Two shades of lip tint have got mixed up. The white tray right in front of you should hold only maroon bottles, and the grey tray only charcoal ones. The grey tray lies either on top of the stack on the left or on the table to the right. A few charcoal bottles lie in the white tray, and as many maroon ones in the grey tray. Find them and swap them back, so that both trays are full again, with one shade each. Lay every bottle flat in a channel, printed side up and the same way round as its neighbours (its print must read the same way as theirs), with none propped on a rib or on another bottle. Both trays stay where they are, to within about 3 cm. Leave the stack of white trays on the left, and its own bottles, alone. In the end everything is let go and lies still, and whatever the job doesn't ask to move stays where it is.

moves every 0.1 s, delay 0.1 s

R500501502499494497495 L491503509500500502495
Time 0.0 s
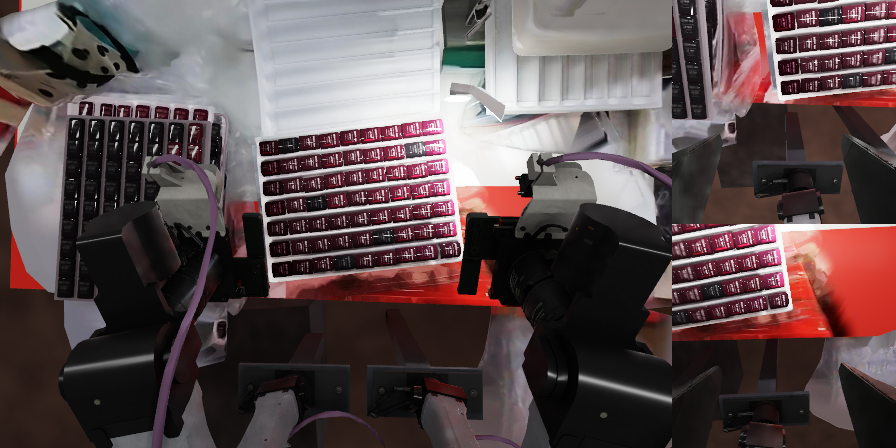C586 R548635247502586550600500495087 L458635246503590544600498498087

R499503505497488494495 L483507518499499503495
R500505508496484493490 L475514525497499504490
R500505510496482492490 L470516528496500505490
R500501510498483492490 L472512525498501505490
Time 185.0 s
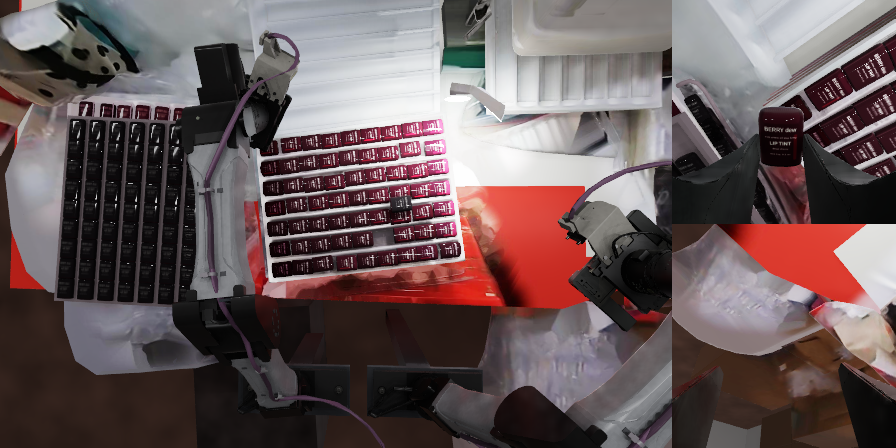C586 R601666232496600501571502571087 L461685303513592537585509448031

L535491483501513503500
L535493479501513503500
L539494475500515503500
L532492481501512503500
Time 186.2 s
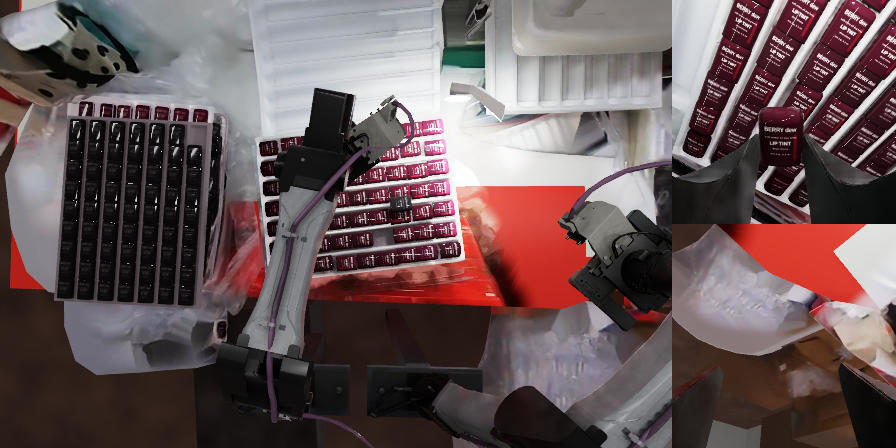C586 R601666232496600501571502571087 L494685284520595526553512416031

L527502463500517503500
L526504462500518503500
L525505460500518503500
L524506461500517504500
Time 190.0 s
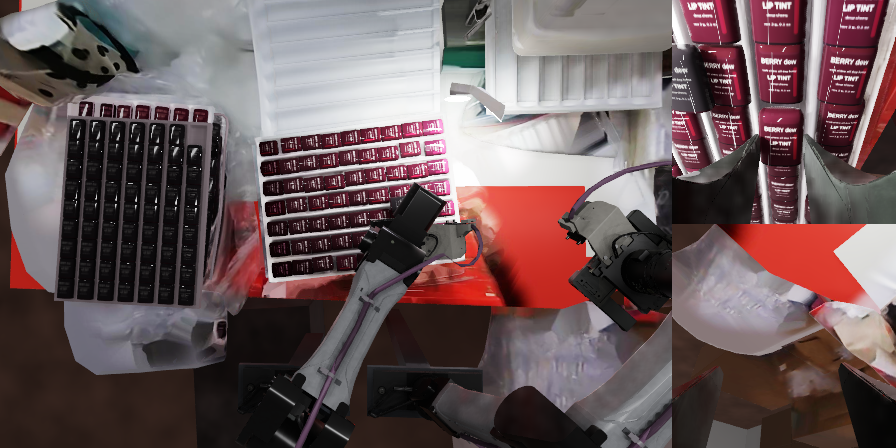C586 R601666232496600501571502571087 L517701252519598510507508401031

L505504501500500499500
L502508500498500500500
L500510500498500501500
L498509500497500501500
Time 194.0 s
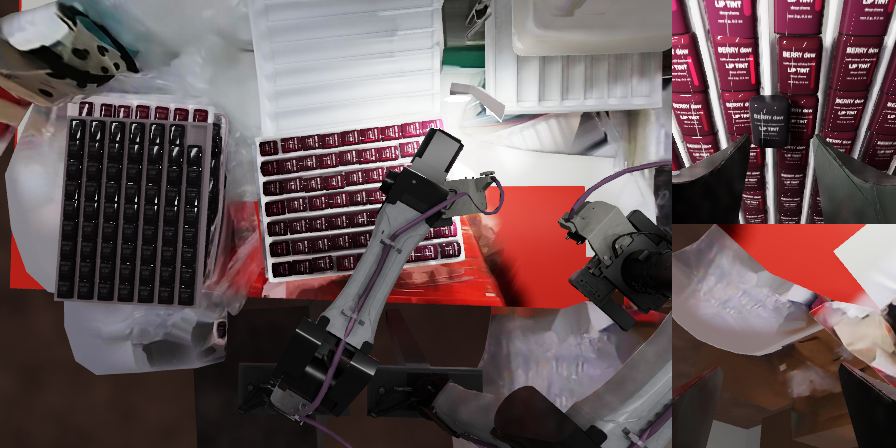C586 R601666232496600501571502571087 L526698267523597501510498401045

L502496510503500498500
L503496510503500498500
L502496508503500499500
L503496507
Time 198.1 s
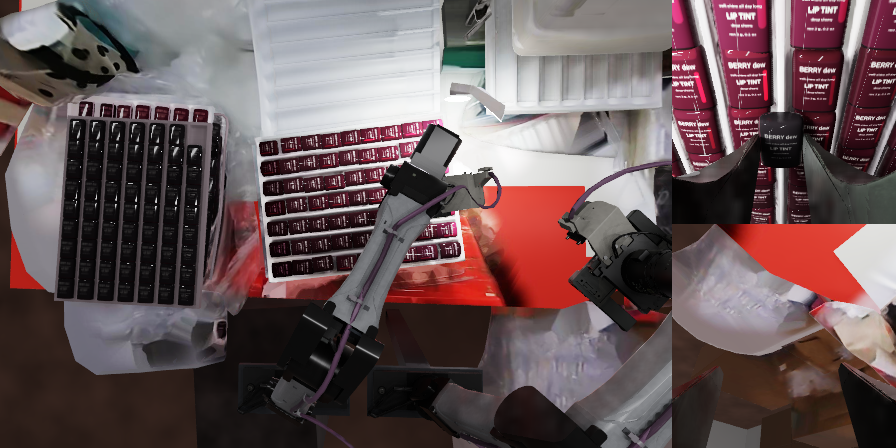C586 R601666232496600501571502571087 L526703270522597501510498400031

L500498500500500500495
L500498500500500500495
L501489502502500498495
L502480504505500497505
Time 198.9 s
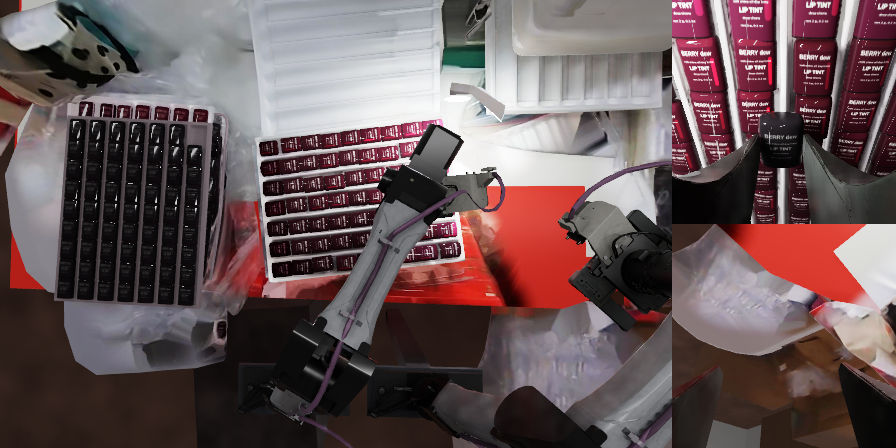C586 R601666232496600501571502571087 L526696269524597504510502400030

L503480504505500497500
L504477506505500496500
L497479513504496497500
L490481521504491497500
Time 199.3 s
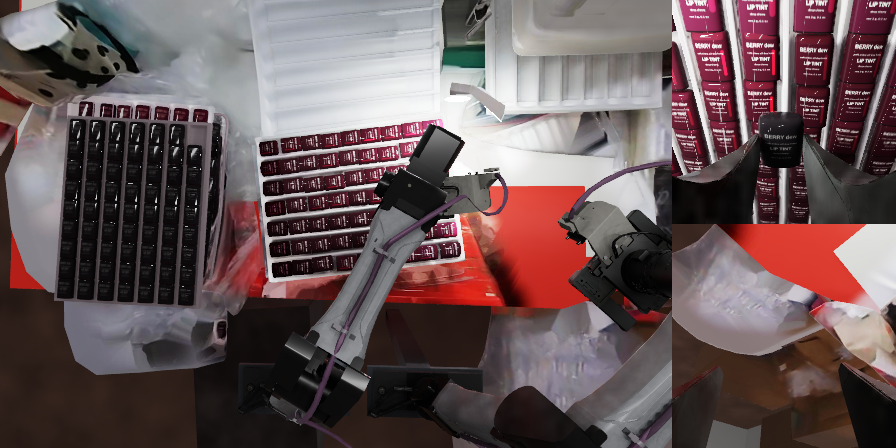C586 R601666232496600501571502571087 L526692269526596507510504401030

L483484533504486496500
L477488537503483496500
L479494534501483497500
L478500531500483498500
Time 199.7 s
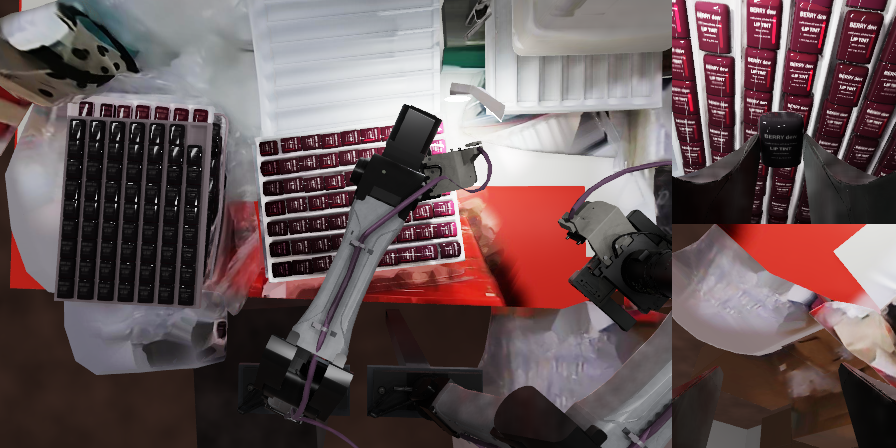C586 R601666232496600501571502571087 L518686278528595515522509403030

L477506531499483498500
L476509529498483498500
L472509530498482498500
L470508530498482498500
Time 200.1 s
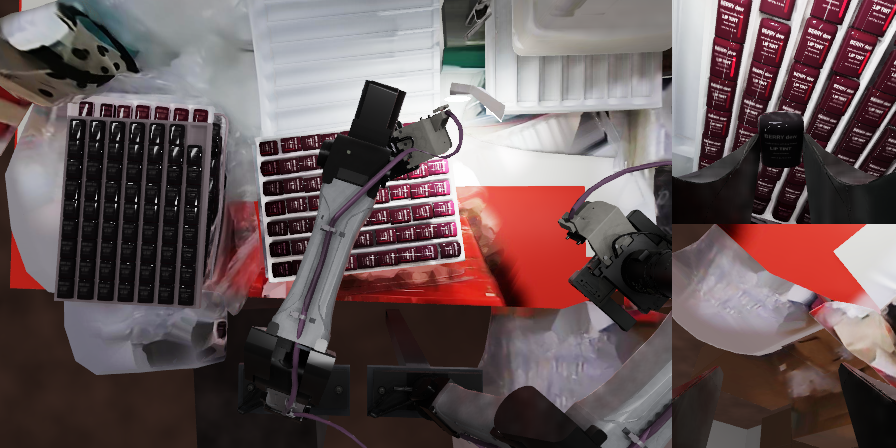C586 R601666232496600501571502571087 L509683287527594521538510408030

L471508529498482498500
L469509528498482497500
L468510526498482497500
L468511525498482497500
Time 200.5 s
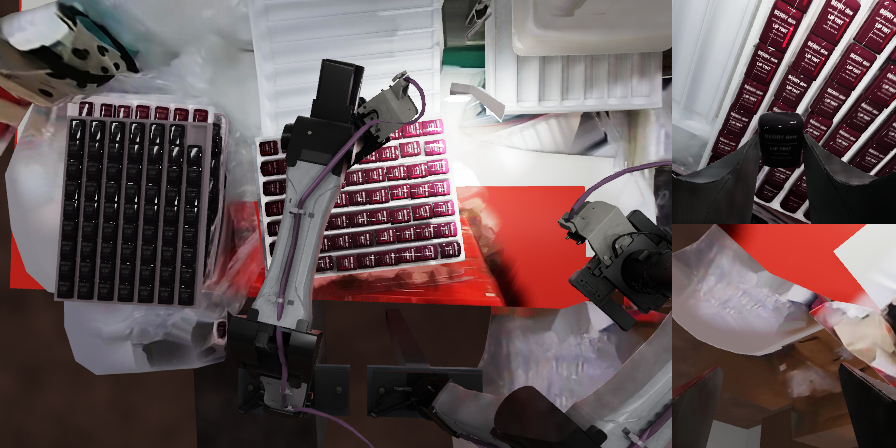C586 R601666232496600501571502571087 L497682294525593527554510416030

L467511524499482497500
L466512523499482497500
L465512524499482497500
L463512525499482497500
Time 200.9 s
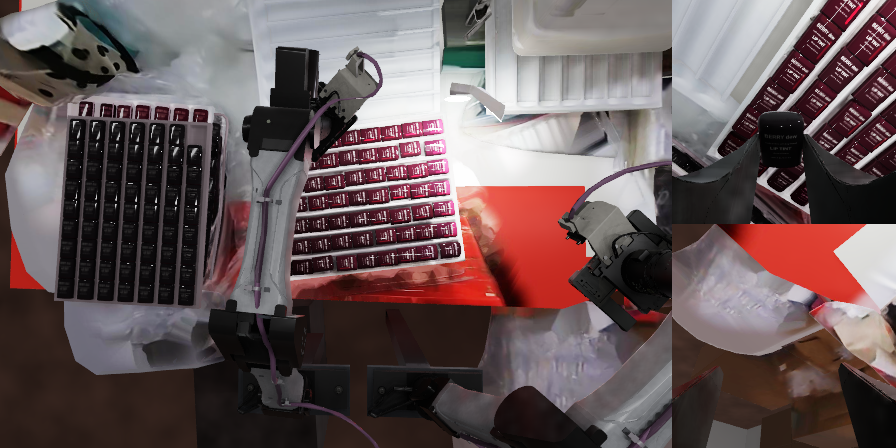C586 R601666232496600501571502571087 L484682300522592532568509427030

L462513523499482497500
L461514520499482497500
L460514517499482497500
L459514517499482497500
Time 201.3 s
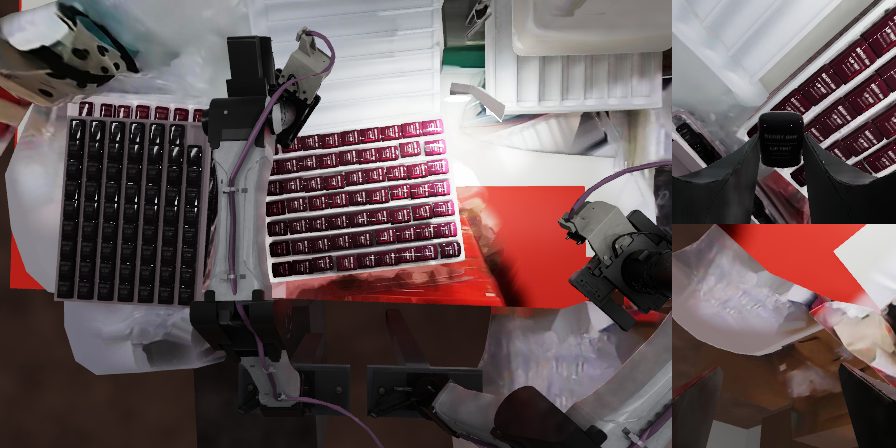C586 R601666232496600501571502571087 L470682305518591537580508440030

L459514517499482497500
L459515515499483497500
L458517512499483497500
L458517511499483497500
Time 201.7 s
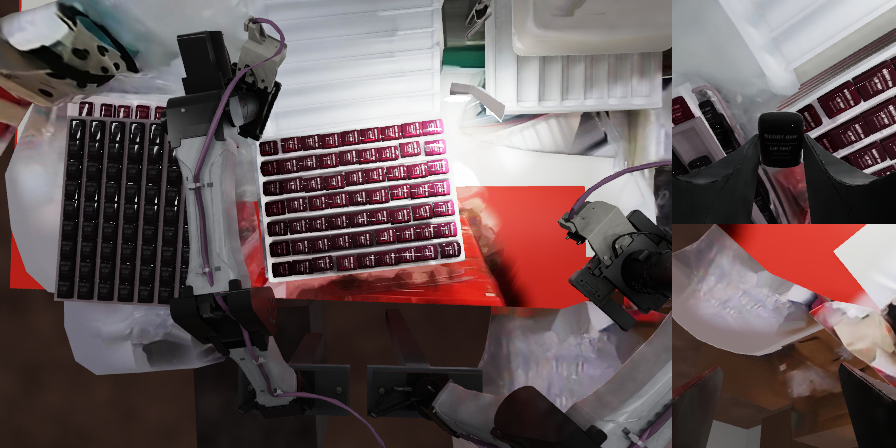C586 R601666232496600501571502571087 L455682308514590541589507455030

L457517511499483496500
L457517510500483496500
L457517508500483496500
L473516508500488497500
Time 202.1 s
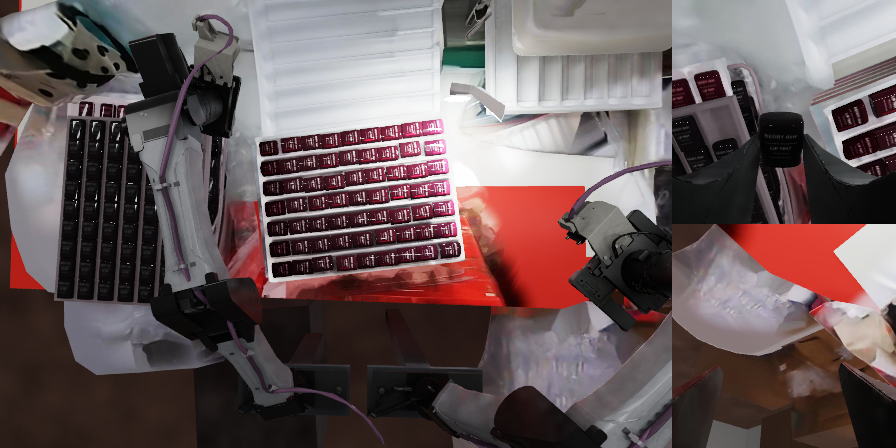C586 R601666232496600501571502571087 L440683309509590544595505470030

L473516508500488497500
L470517508500487497500
L466518508501487497500
L469519505500488497500
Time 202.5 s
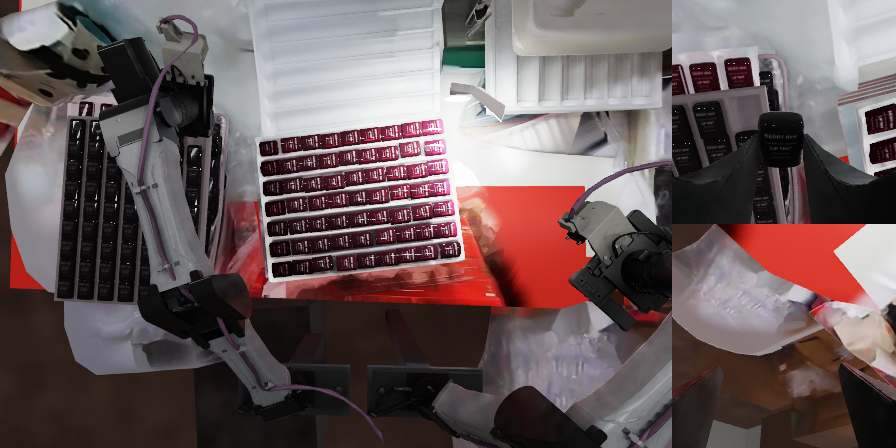C586 R601666232496600501571502571087 L430684309505589546598504482030

L477524504499491498500
L486527506498495498500
L491530506497496498500
L491533504496497498500
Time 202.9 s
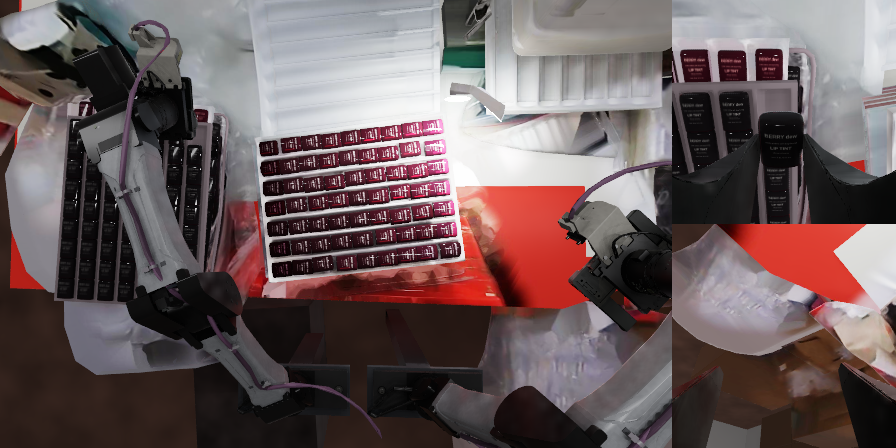C586 R601666232496600501571502571087 L422686308502589546599503489030

L490529504497497498500
L492522505498497499500
L494521506
L496522506
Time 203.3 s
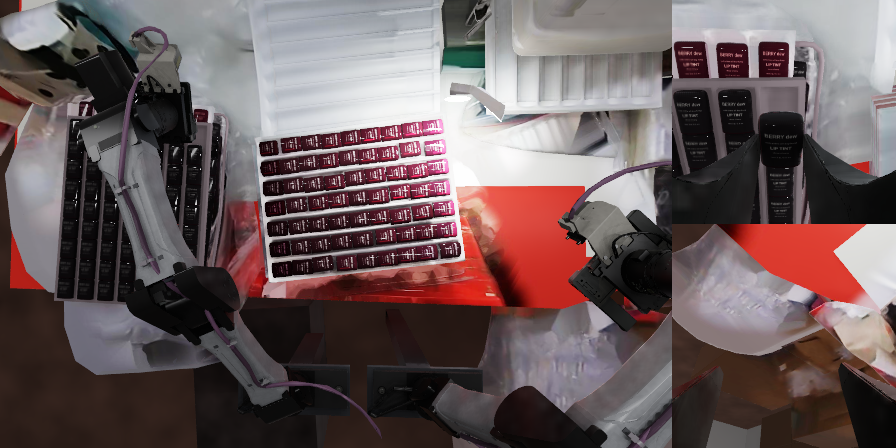C586 R601666232496600501571502571087 L420690307502590544600502491030

L495524505
L496528502496498498500
L497530498495498498500
L497529499495498498500
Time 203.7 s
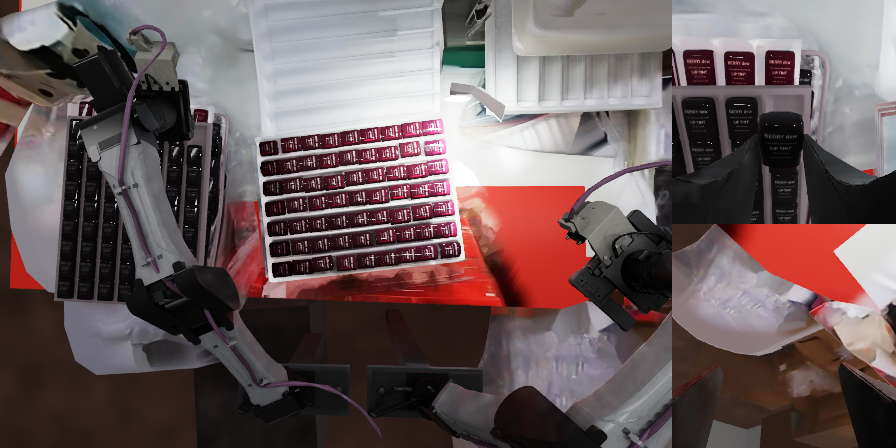C586 R601666232496600501571502571087 L419691308501589546600503491030

L498525500496499498500
L498525501496499498500
L499524501496499498500
L499523501496499498500
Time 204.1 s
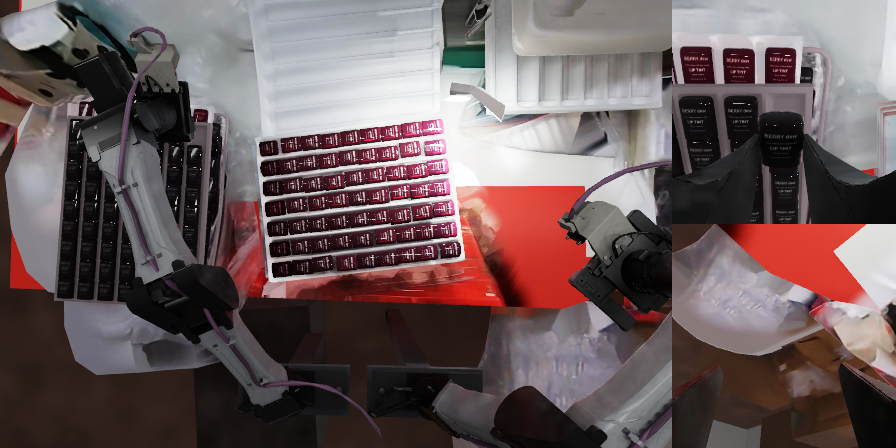C586 R601666232496600501571502571087 L419692308502589545600502491030

L499521502497499499500
L499515502
L499507502
L498500503
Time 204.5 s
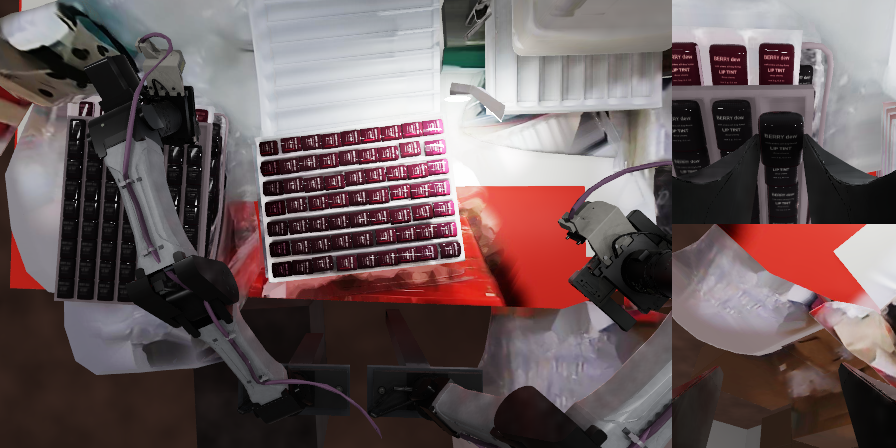C586 R601666232496600501571502571087 L419698307503591541600500491030

L499497503
L499498503
hold
hold
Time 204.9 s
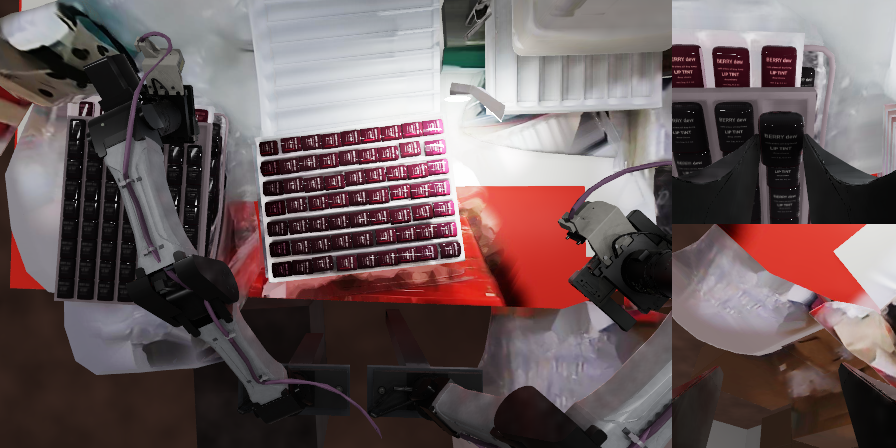C586 R601666232496600501571502571087 L419697308502591542600501492030

hold
hold
L503504501
L504507501499500499500
L506509499
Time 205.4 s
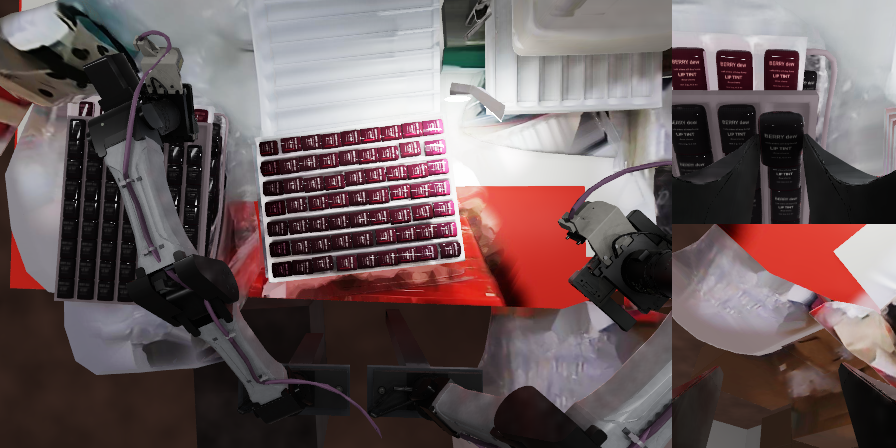C586 R601666232496600501571502571087 L418697309502590543600502492030

L507513498497500498500
L506513498497500498500
L505511498
L504506499
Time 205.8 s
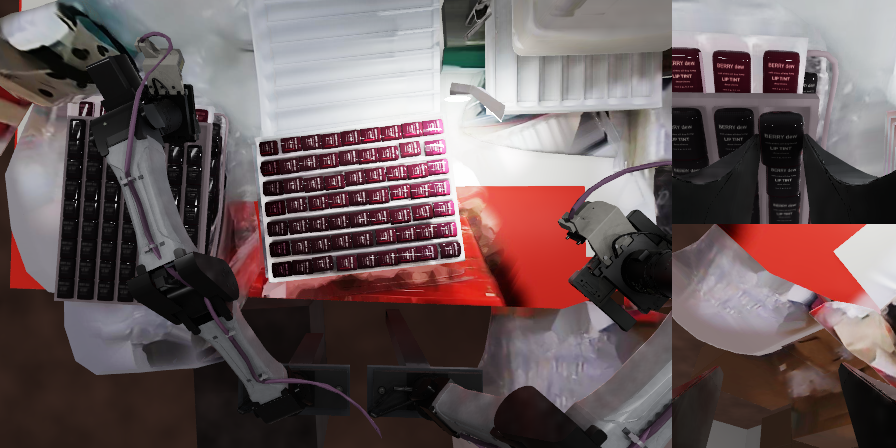C586 R601666232496600501571502571087 L418700309502591542600500493030

L504501499
L504499500
L504498499
L504499499
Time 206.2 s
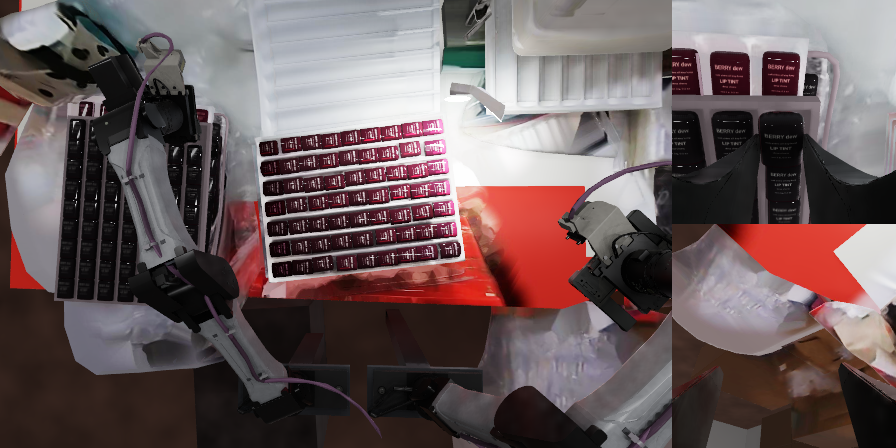C586 R601666232496600501571502571087 L418700309502591542600500494030

L504501498
L505502498
L505502498
L504502498
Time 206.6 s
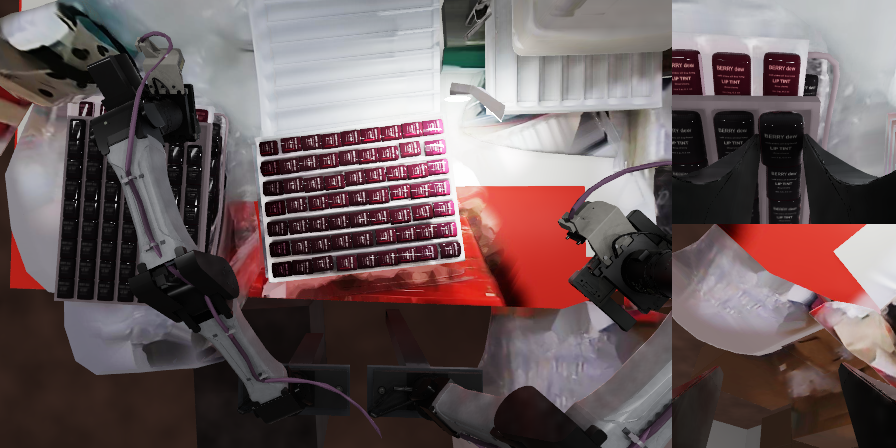C586 R601666232496600501571502571087 L418700309502591542600500494030

L503502499
L503501500
L503500500
L502500500
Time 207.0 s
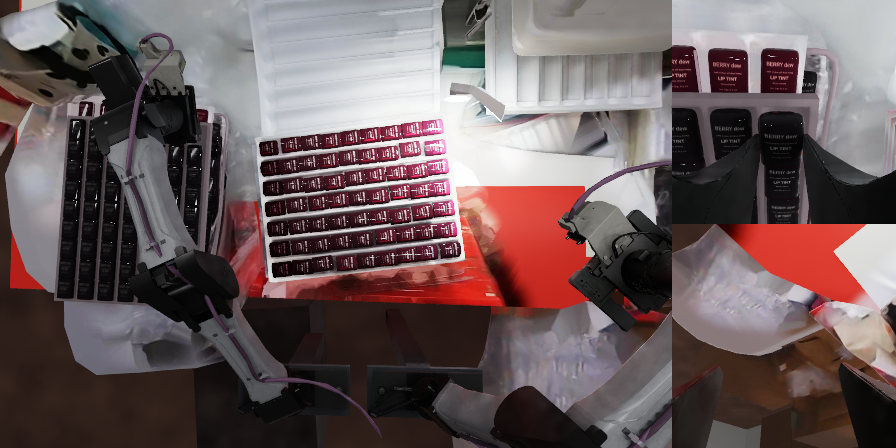C586 R601666232496600501571502571087 L419700308503591541600500494030

L502500500
L502500500
L502500500
L502500500
L502500500
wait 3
L499499495
L498499490498501500500
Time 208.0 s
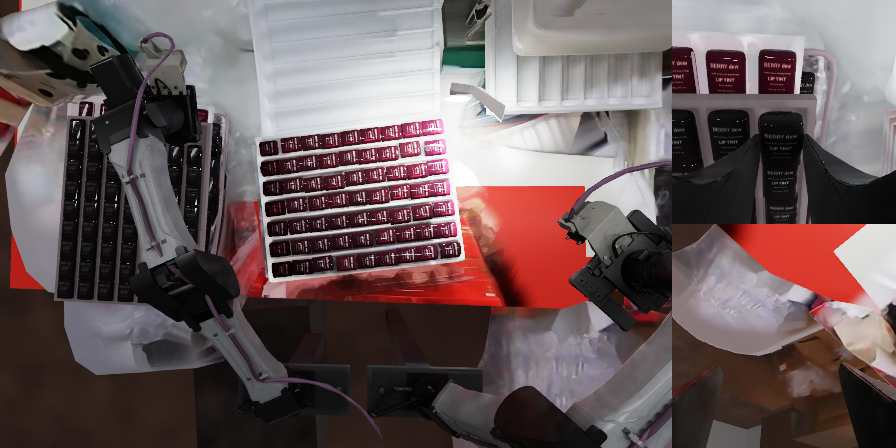C586 R601666232496600501571502571087 L419701308503591541600500493030

L498496490
L496488494
L495487495500501501500
L495490495
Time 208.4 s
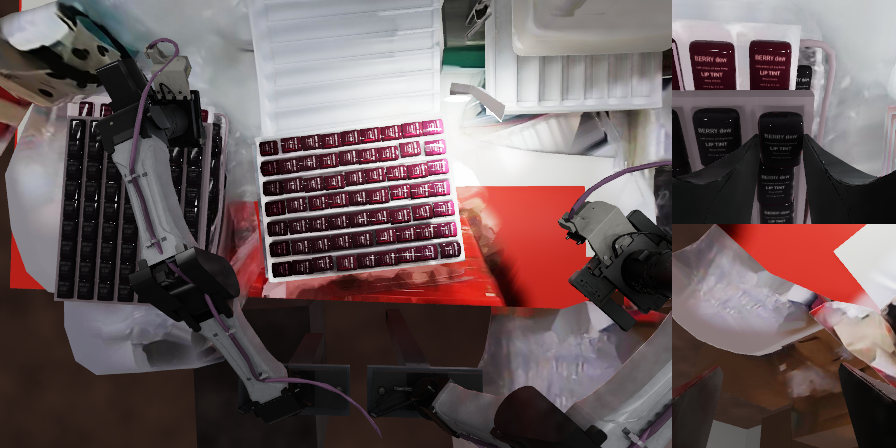C586 R601666232496600501571502571087 L420704307504592538600498493030

L494492497
L494495498
L494497498500501501500
L495498499
L496498500
L496498500
L495498500
L495498500
L495498500
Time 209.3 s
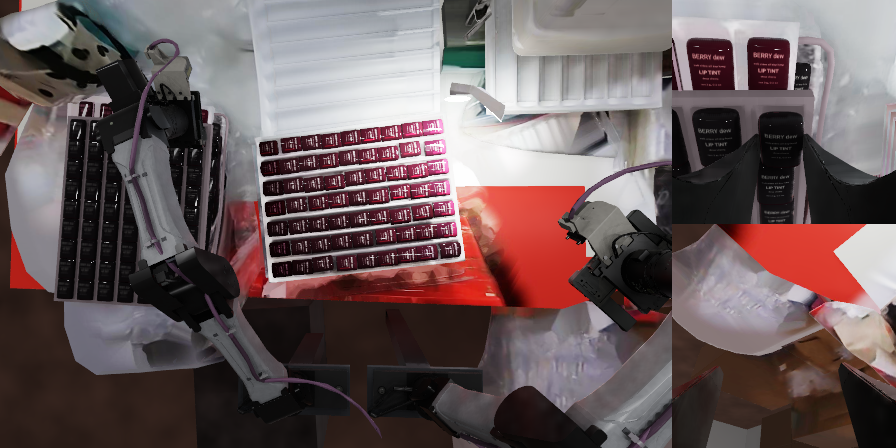C586 R601666232496600501571502571087 L420704306505593537600498493031

L495499500
L496500501
L497500501
L498501501
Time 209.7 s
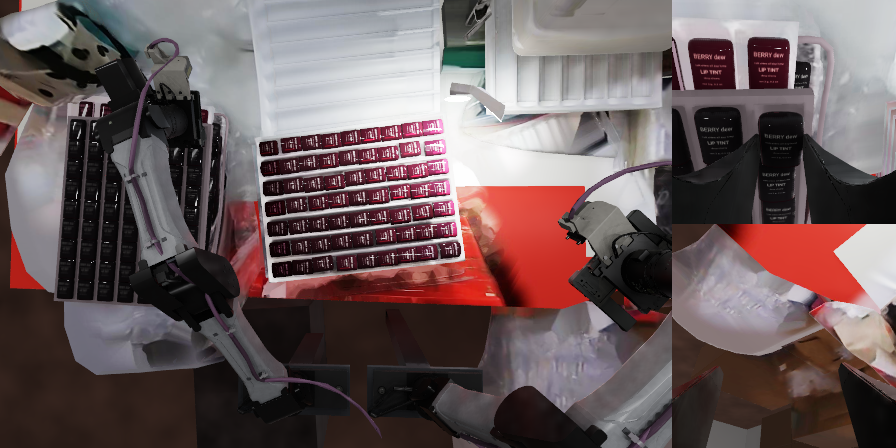C586 R601666232496600501571502571087 L420703306505593537600498492031

L498500500
L498500500
hold
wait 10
L500500499500500500514
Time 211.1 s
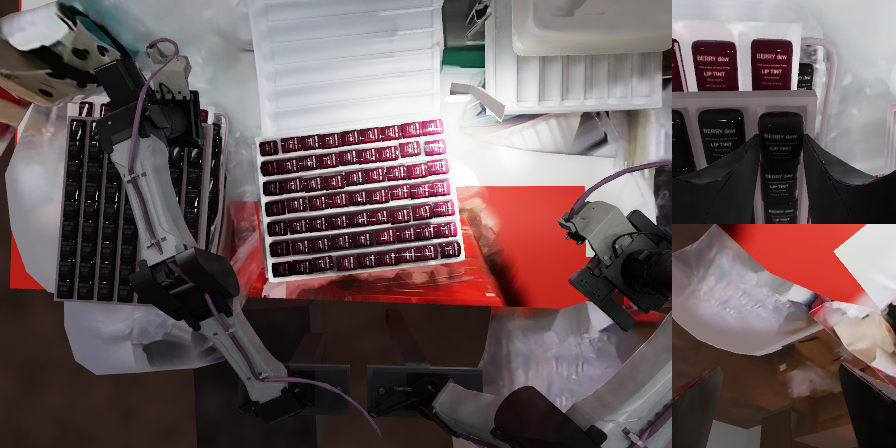C586 R601666232496600501571502571087 L420703307505593537600498492031

L500500499500500500507
hold
L501501498
L501501498
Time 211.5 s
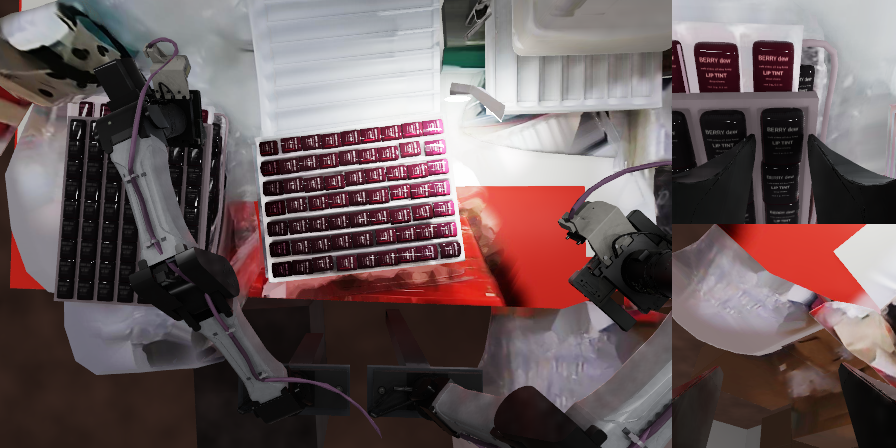C586 R601666232496600501571502571087 L419703307504593538600499492038

hold
hold
L499484502503500501500
L499471504506500502500
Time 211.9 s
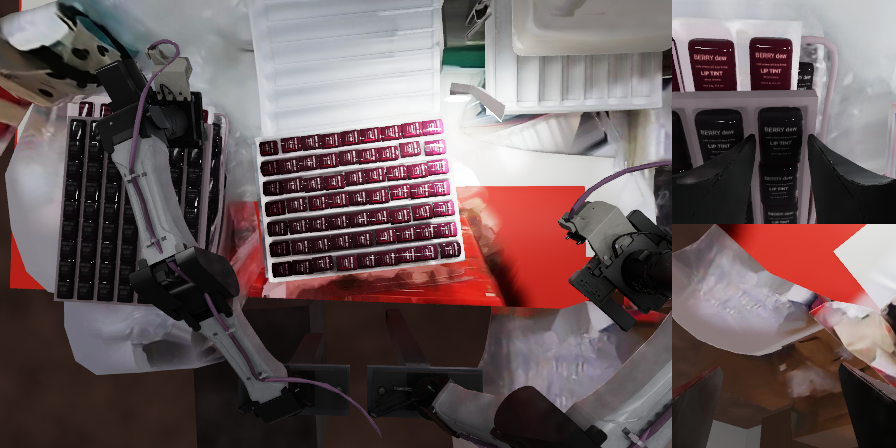C586 R601666232496600501571502571087 L420704306505593537600498492038

L499467503506500502500
L500463501506500502500
L500458501507500503500
L500456500507500503500
L499453502508500503500
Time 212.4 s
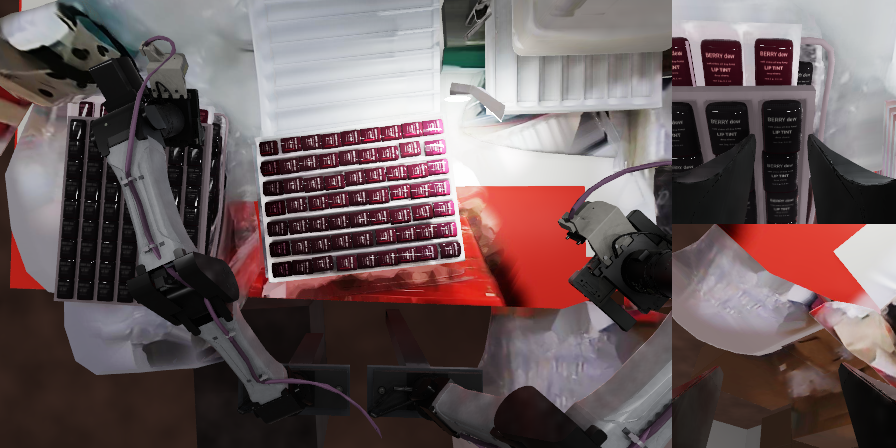C586 R601666232496600501571502571087 L419699307503592540600500492038

L499451505509500503500
L499453503508500503500
L499452503509500503500
L500445501509500503540
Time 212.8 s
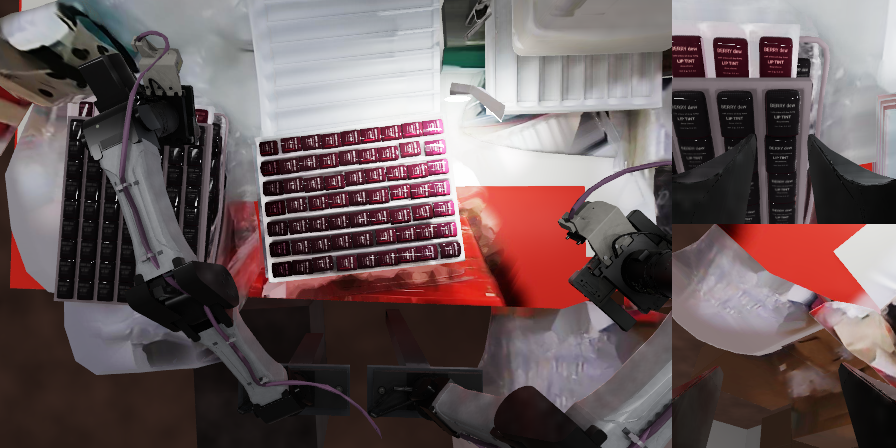C586 R601666232496600501571502571087 L420693306503591542600501492038

L501439498510500504540
L502432496511500504533
L504426492512500504511
L505431491511500504506
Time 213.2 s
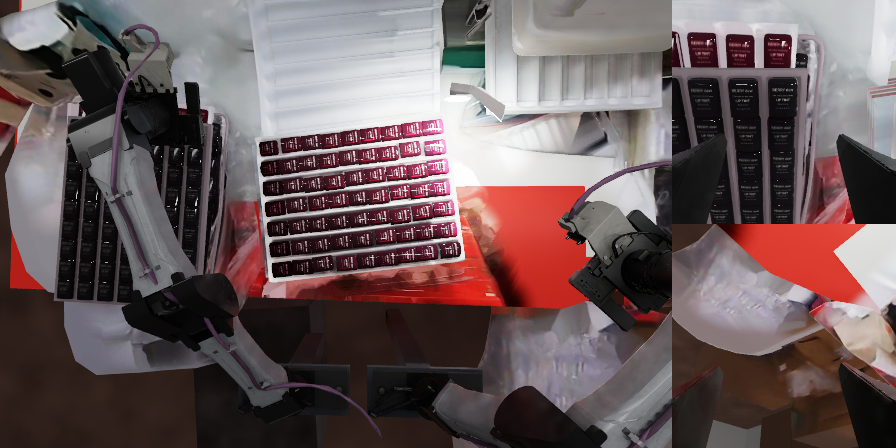C586 R601666232496600501571502571087 L420682304501589545600503492084

L504439491510500504500
L504453492507500503500
L504464493506500502500
L502471497505500502500
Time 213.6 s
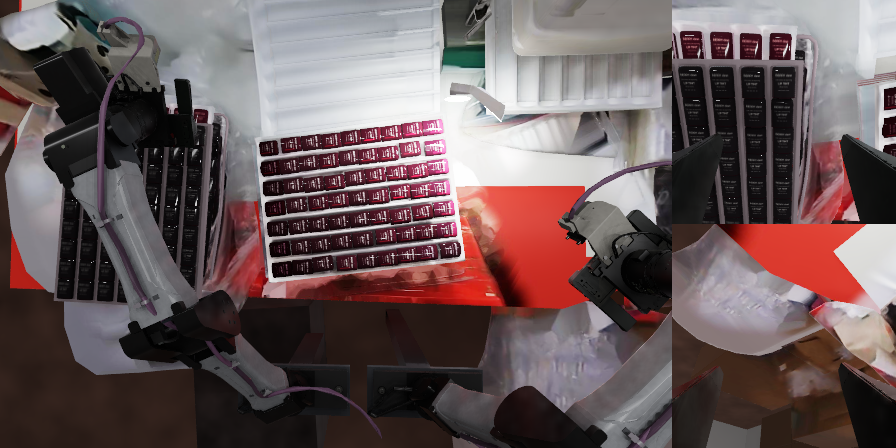C586 R601666232496600501571502571087 L421669302499586551600506492086

L502474498505500502500
L501475499505500502500
L501475499505500502500
L501475499505500502500
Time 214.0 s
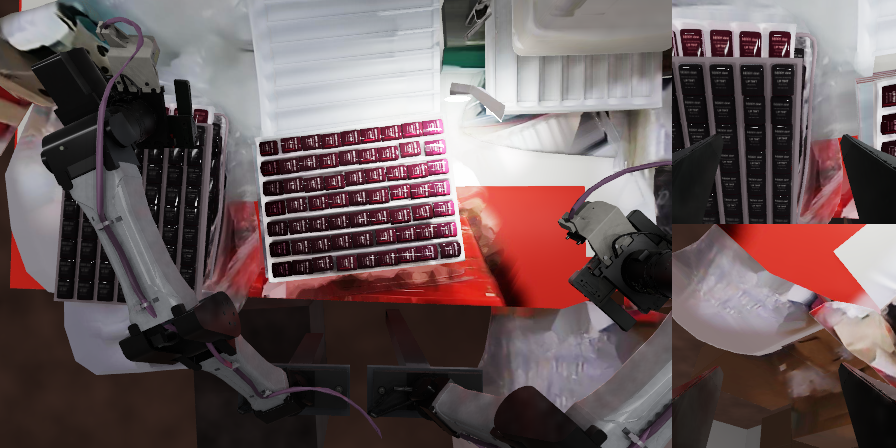C586 R601666232496600501571502571087 L422669301499586550600506492086

L501475500505500502500
L501476501506500502500
L501481501505500502500
L501490501
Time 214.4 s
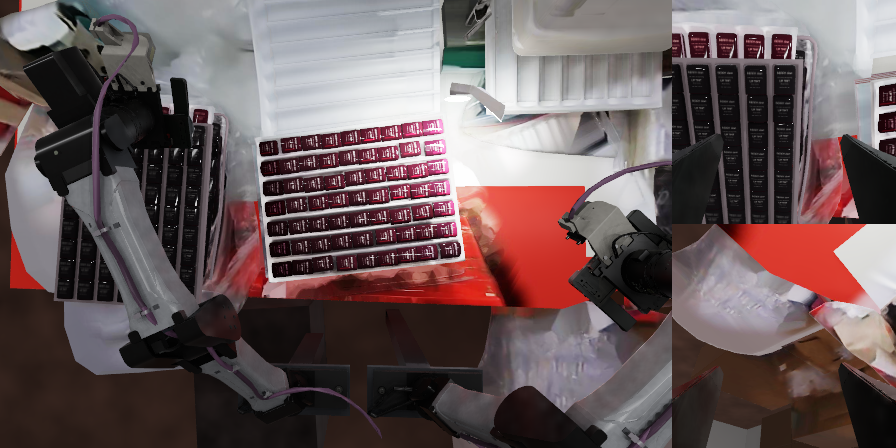C586 R601666232496600501571502571087 L422664301498585553599508492086

hold
L500507502
L500508502
L500508501
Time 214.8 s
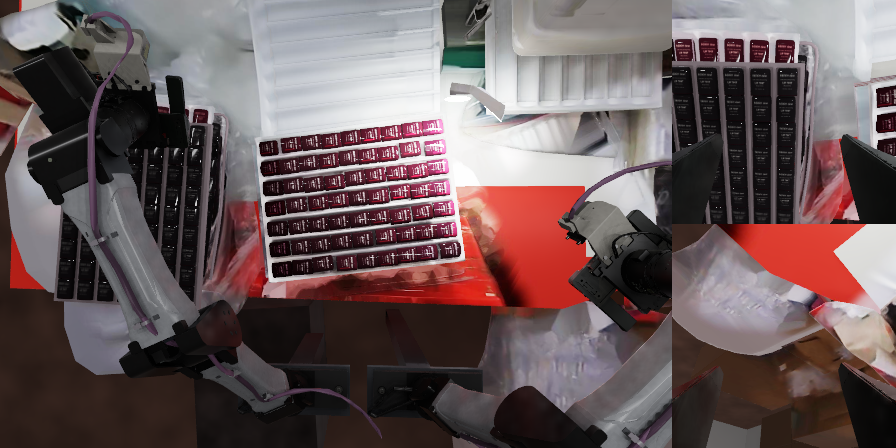C586 R601666232496600501571502571087 L422660301497583556599509493086

L501508500
L501508500
L501508500
L501508500
L500508500
L500508500
L500508500
L500508500
L500507500
L500507500
L500504500
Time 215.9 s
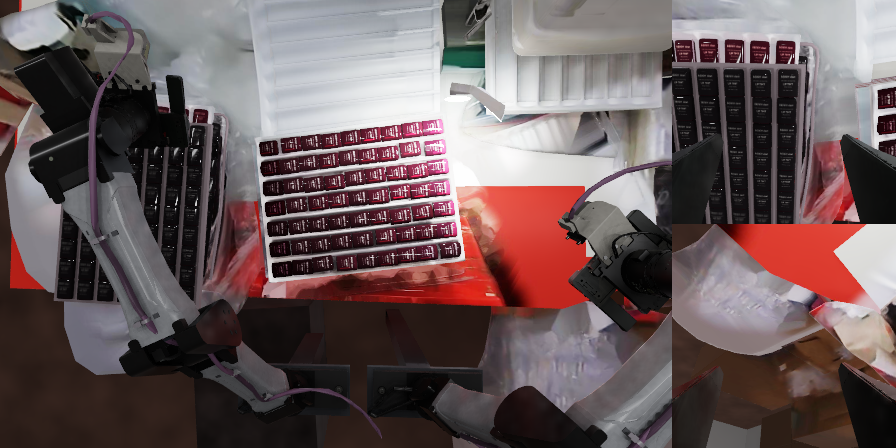C586 R601666232496600501571502571087 L421661301497583555599509493086

hold
hold
hold
hold
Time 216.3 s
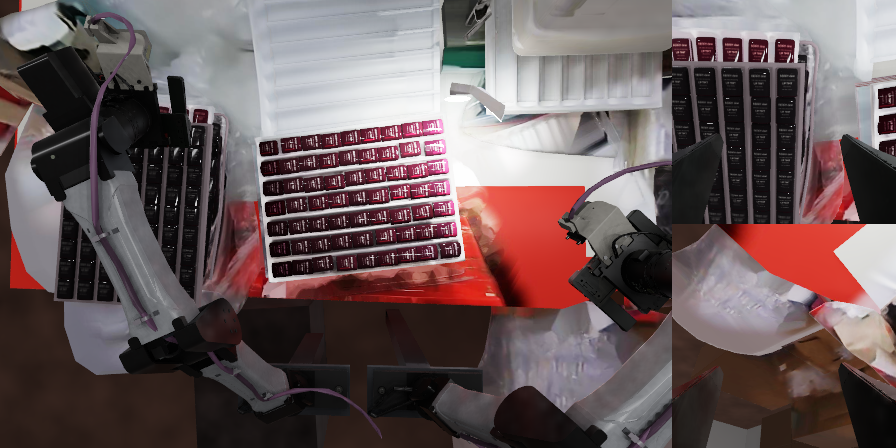C586 R601666232496600501571502571087 L421662301497584555599509493086

hold
hold
hold
hold
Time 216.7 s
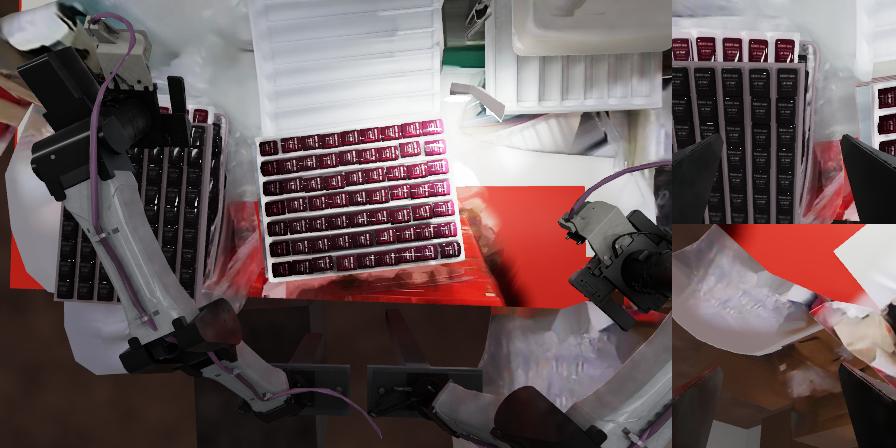C586 R601666232496600501571502571087 L421662301497584555599509493086

done
